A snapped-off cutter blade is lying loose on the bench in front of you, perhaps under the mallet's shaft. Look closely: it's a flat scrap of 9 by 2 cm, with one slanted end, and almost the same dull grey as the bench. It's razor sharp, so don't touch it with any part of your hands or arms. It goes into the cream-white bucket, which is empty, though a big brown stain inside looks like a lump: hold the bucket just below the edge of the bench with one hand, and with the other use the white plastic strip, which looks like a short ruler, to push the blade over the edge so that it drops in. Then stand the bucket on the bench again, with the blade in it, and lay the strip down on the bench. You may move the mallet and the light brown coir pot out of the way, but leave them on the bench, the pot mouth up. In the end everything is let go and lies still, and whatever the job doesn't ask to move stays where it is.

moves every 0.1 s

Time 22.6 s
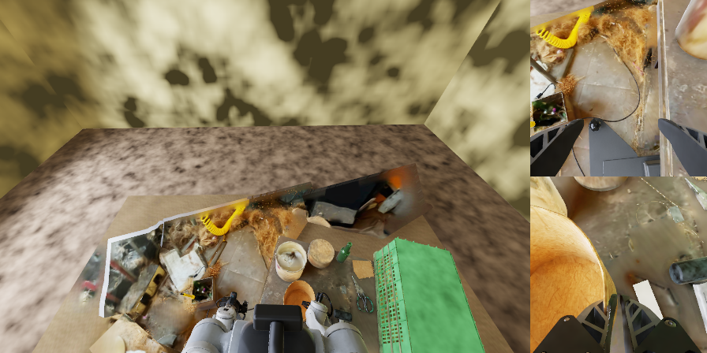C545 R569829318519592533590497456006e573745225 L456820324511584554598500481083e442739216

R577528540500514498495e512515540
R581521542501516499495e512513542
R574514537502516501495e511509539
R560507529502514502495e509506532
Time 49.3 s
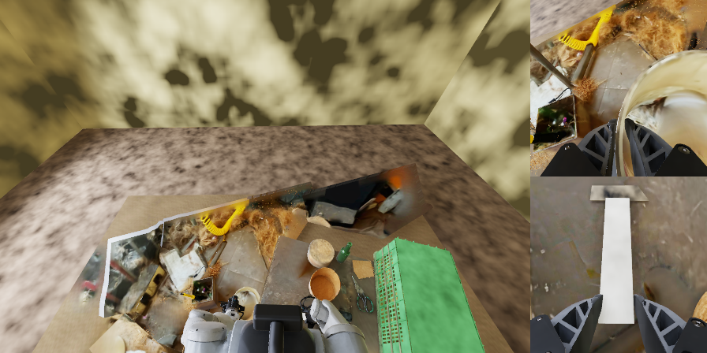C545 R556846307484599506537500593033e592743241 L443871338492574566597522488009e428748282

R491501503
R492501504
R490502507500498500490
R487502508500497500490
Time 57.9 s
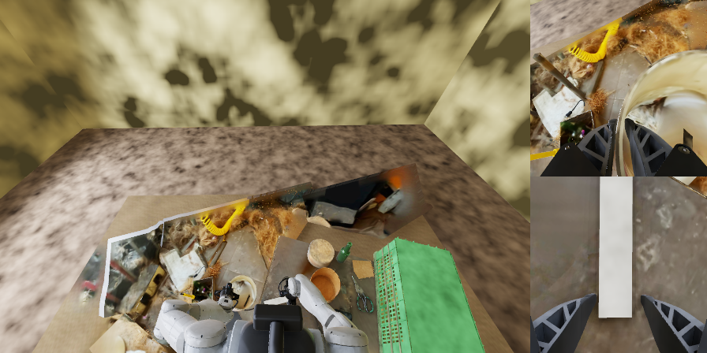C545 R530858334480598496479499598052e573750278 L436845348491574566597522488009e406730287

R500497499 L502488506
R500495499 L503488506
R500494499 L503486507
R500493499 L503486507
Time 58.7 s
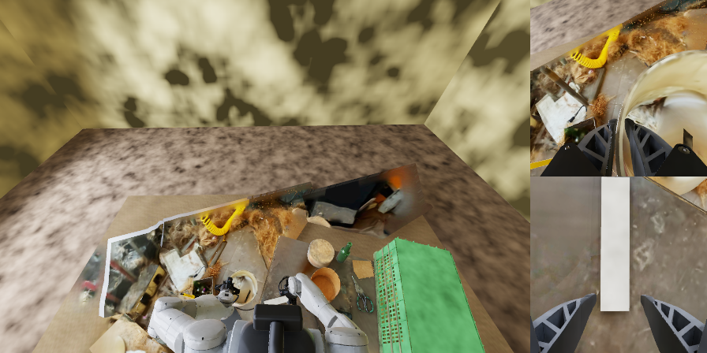C545 R531853333479598497481499598052e577750275 L438835353491575566597522487009e402724288

R535474485500513503500 L506463517
R544470481500516504500 L518456526501502498491
R540468481500516504500 L528459528500503497491
R541469481500516504500 L532460528499503496491
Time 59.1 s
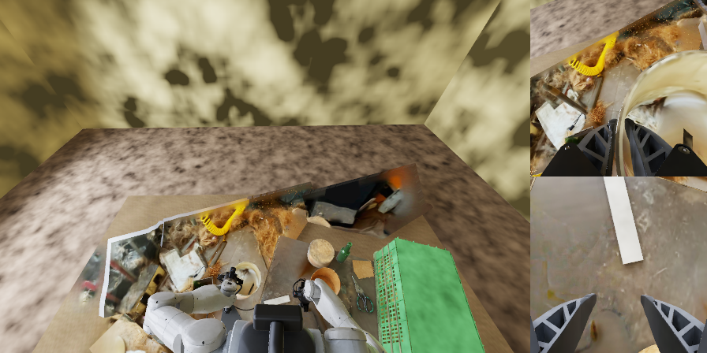C545 R548840326474596503505498600052e593744260 L445819362494576565597520485009e399718291

R541469482500516504500 L530459529499503497491
R542469481500516504500 L529459529500503497491
R542469481501516504500 L530460529500503497491
R543470481500516503500 L531460529500504497491
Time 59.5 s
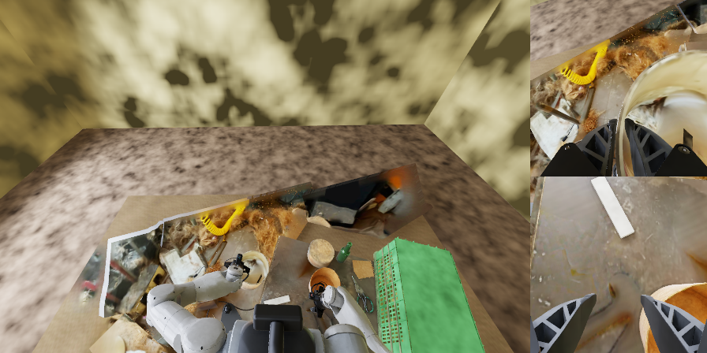C545 R564827318469594511529499596052e605734245 L457803373500577563597516480009e400715296

R543470480500515503500 L530459529500504497491
R526483488500509501500 L518475518
R509497494 L507491507
hold
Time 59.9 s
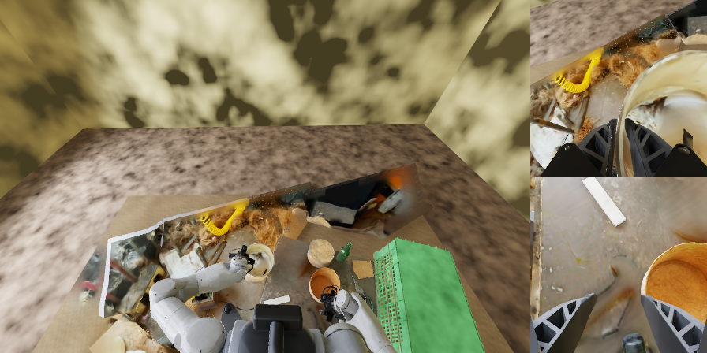C545 R573821314469594514539499592052e609726237 L463795378503577564597514478009e403714300

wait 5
L510503502500500499491e505504504
L534512506499502496491e519514515
L565521508498504493491e536524524
L586525507497505491491e550530528
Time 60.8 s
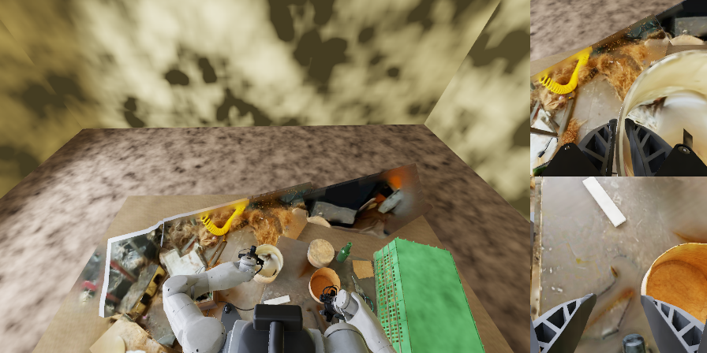C545 R573821314469594514539499592052e609726237 L482801380511578561596507474009e412720306

L590522503497504491491e555529524
L578515500498503492491e549522517
L550508499499502495491e532513509
L518503500e512505503
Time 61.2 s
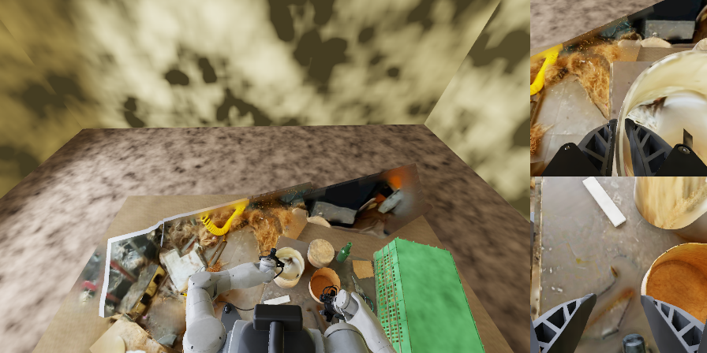C545 R573821314469594514539499592052e609726237 L510807378521579558595498469009e430728312

L501501502
L500499502
hold
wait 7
L500506500
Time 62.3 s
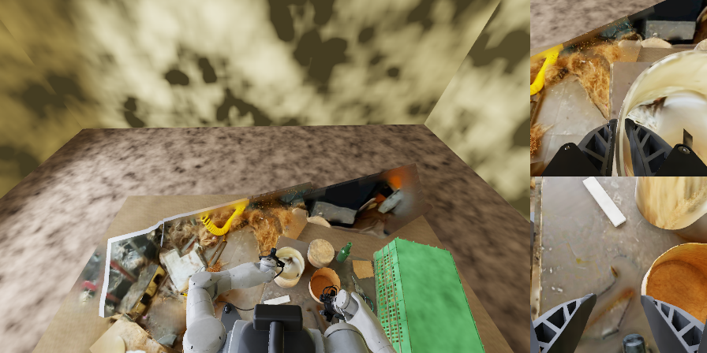C545 R573821314469594514539499592052e609726237 L510807379521579558595498470009e430729312

L500512501
L500510499
L500506498
L501505499
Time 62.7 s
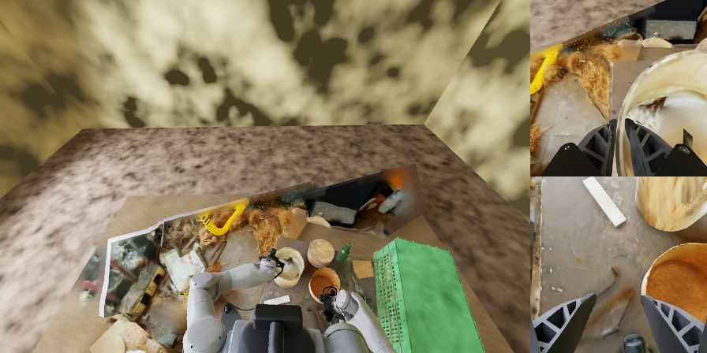C545 R573821314469594514539499592052e609726237 L510810379521579558595498470009e431729312

L501506499
L501506499
L500504499499500500540
L500503498499500500540
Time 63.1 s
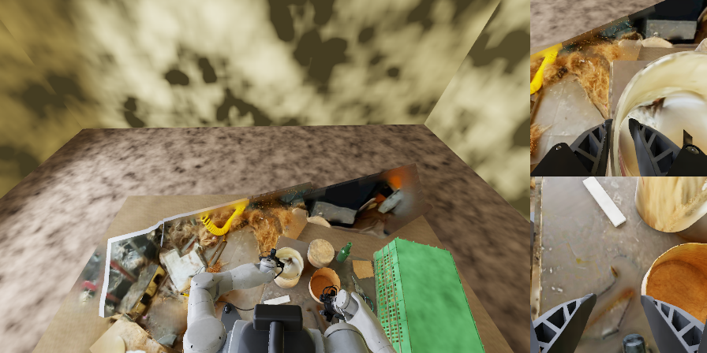C545 R573821314469594514539499592052e609726237 L510811379521578558595497470027e432730312

L500502498499500500532
L500502498499500500512
L499503498
L499503497
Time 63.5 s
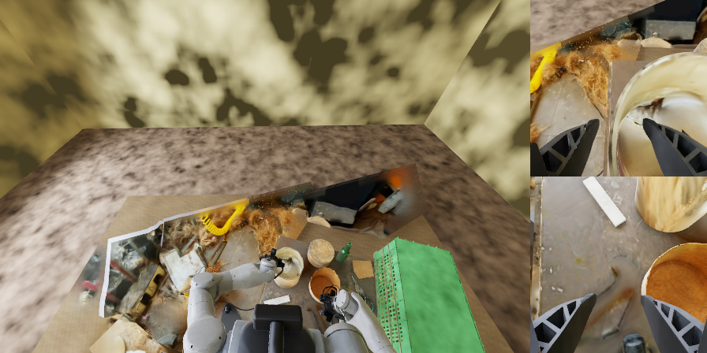C545 R573821314469594514539499592052e609726237 L510811379521579558595496470049e431729312

L499503498
L499502498
L497479493
L496456488
L483451485
